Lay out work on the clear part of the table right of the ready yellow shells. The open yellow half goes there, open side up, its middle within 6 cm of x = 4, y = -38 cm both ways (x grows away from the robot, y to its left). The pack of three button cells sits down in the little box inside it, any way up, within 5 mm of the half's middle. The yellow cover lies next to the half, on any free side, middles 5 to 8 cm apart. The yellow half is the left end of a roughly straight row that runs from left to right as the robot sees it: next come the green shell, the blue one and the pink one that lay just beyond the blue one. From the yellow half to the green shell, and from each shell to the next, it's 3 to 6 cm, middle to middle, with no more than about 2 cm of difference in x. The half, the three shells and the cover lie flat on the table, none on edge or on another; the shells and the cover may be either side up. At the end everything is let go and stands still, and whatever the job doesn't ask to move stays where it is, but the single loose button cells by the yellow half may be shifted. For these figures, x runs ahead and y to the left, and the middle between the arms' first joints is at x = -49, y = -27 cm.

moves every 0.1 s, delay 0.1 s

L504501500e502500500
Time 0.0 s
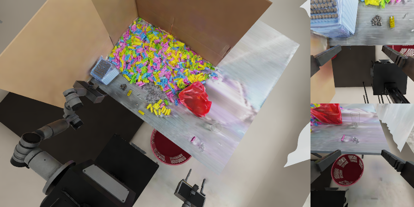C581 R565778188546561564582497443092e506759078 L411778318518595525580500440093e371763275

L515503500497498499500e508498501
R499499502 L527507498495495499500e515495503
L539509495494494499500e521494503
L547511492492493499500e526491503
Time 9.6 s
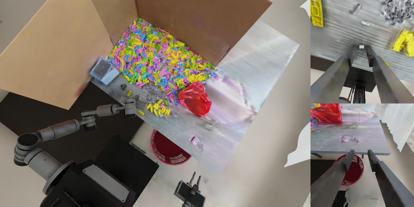C581 R565778189546561564582497444031e506759078 L467805299502600509595501469022e403749275

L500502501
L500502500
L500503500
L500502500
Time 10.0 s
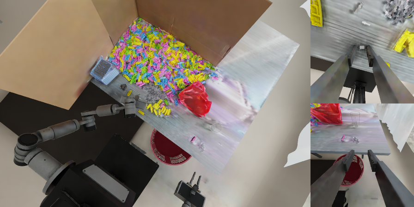C581 R565778189546561564582497444031e506759078 L467806300502600509595500470022e402750275

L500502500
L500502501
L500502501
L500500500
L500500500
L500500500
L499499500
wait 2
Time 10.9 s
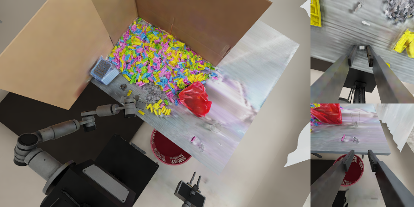C581 R565778189546561564582497444031e506759078 L467806300503600509595500469022e402750275

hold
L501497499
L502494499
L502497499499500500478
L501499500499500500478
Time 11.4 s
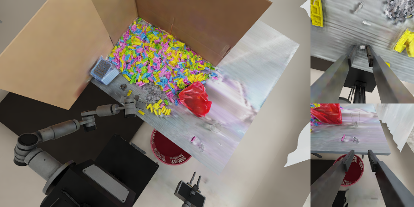C581 R565778189546561564582497444031e506759078 L467805300502600509595501469022e402750275

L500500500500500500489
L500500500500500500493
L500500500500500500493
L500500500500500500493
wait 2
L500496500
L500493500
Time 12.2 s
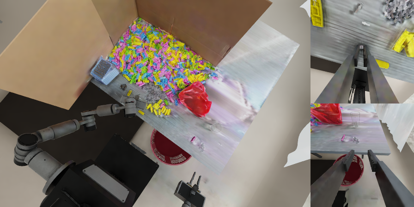C581 R565778189546561564582497444031e506759078 L467805300502600508595501469009e403749275

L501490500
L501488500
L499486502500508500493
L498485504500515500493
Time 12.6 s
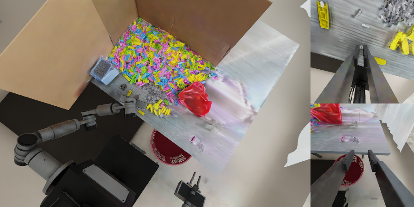C581 R565778189546561564582497444031e506759078 L468800300502600508594501467009e404747276

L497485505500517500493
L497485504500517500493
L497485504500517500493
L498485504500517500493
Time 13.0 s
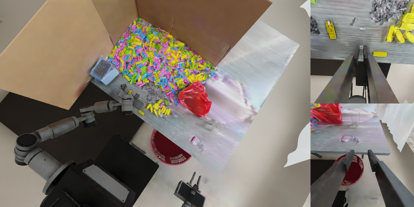C581 R565778189546561564582497444031e506759078 L467794301504600507583500444009e402745280

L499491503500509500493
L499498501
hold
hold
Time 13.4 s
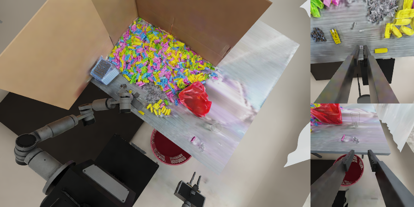C581 R565778189546561564582497444031e506759078 L466790302505600506575500434009e402743283

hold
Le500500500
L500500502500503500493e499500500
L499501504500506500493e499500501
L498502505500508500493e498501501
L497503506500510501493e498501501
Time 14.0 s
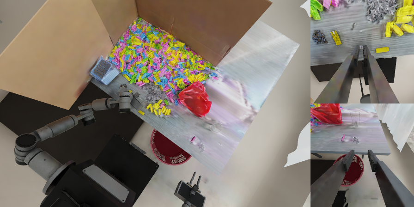C581 R565778189546561564582497444031e506759078 L466790303505600506571500429009e401743283

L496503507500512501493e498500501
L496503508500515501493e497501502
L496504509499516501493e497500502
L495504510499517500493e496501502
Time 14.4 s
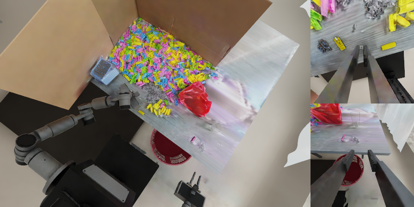C581 R565778189546561564582497444031e506759078 L464792306505600504554501416009e400743284

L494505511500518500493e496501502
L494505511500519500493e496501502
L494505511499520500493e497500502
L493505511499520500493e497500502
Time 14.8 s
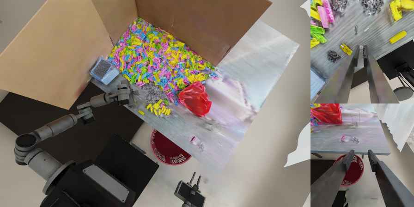C581 R565778189546561564582497444031e506759078 L462794311506600502527500404009e398743285

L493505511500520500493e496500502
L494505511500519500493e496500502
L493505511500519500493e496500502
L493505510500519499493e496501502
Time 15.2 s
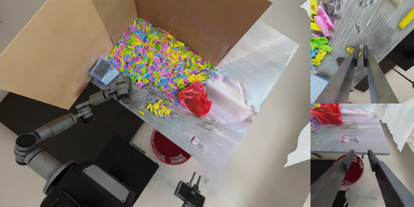C581 R565778189546561564582497444031e506759078 L458797315506600499496499400009e397743286

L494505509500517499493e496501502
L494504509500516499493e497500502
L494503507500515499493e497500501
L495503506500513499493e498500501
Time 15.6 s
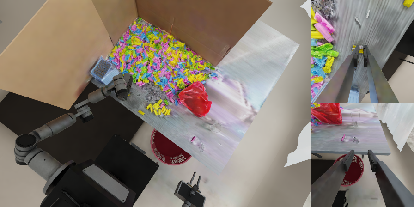C581 R565778189546561564582497444031e506759078 L456798319507600498472500404009e395744286

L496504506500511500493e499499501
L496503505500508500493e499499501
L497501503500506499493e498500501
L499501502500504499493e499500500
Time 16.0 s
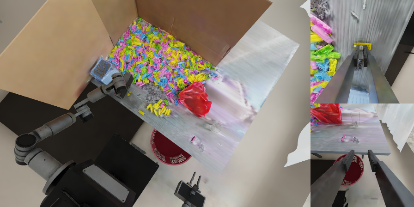C581 R565778189546561564582497444031e506759078 L454800321507600496455500411009e395744287

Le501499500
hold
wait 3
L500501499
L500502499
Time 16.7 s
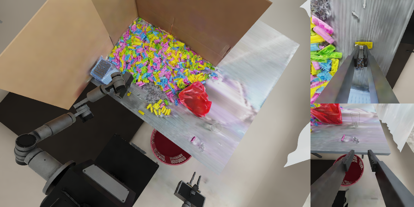C581 R565778189546561564582497444031e506759078 L454800322508600496453500412009e394744287

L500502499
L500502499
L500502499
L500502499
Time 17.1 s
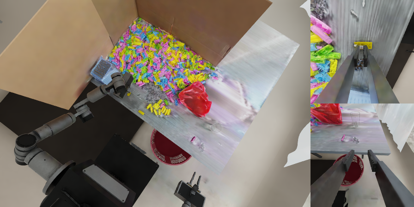C581 R565778189546561564582497444031e506759078 L453801322508600496453500412009e394744287

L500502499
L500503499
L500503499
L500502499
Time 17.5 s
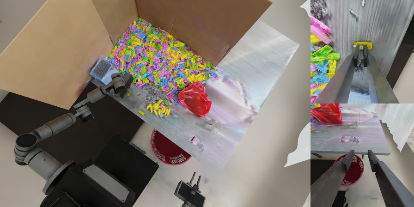C581 R565778189546561564582497444031e506759078 L453802321508600496453500412009e394745286

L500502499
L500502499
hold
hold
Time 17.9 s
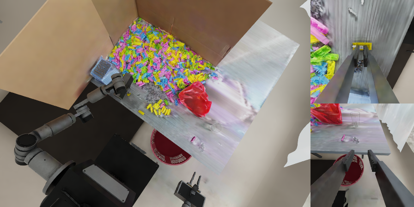C581 R565778189546561564582497444031e506759078 L453802321508600496453500412009e394745286

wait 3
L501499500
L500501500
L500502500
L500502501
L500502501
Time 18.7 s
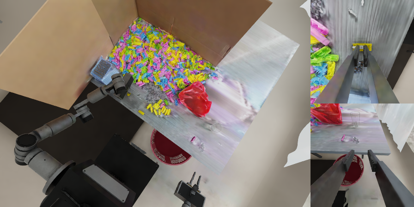C581 R565778189546561564582497444031e506759078 L454803321508600496453500412009e394745286

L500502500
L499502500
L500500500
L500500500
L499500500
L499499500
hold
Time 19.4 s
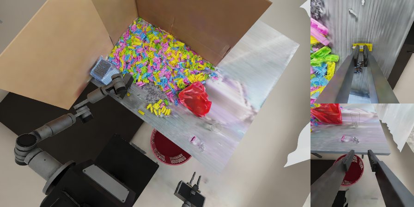C581 R565778189546561564582497444031e506759078 L454803321508600496453501412009e393746286

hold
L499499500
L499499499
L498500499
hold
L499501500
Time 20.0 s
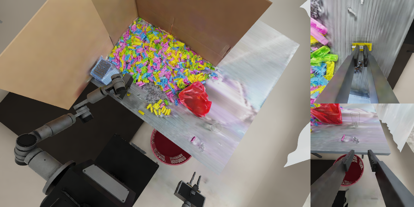C581 R565778189546561564582497444031e506759078 L453803321508600496453500412009e393746286

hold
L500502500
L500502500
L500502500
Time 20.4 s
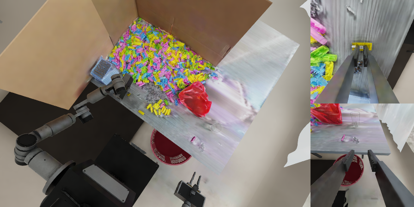C581 R565778189546561564582497444031e506759078 L453804321508600496453500412009e393746285

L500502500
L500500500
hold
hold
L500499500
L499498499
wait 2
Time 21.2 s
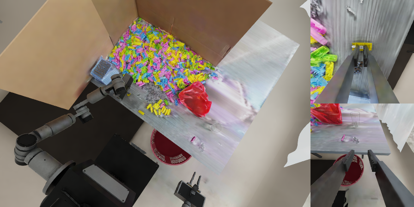C581 R565778189546561564582497444031e506759078 L453804321508600496453501412009e393746285

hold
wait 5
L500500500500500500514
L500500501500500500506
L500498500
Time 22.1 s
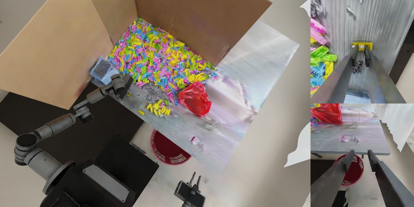C581 R565778189546561564582497444031e506759078 L453804321508600496453500412014e393747285

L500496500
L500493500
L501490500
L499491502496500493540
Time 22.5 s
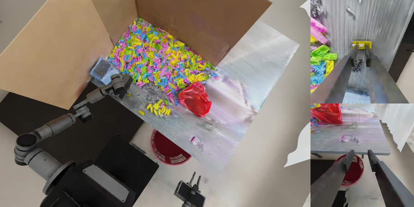C581 R565778189546561564582497444031e506759078 L452802321507600496453500412015e392747286

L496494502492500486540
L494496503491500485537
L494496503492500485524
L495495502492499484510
